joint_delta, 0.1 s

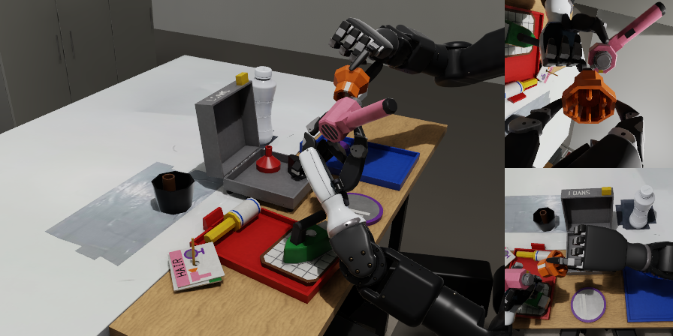R joints -56 -29 44 -10 -44 -25 -6, 354 87 279, 14 91 -39, -21 41 89, 53, tips 22 56 204, 18 130 203, 3 68 134, -20 76 137, -43 84 138. L joints -3 14 -1 -12 -66 -1 -32, 327 180 250, -10 -39 92, 99 -15 5, 41, tips 5 81 186, 9 144 182, 20 97 133, 42 104 129, 65 111 125. Camera 57 906 578, 45 -76 -48, -86 -51 1

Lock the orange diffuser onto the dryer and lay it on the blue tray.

R459469549506421493400490t500500500i500500500m500500500 L500500500500500500500490t500499500i500501500
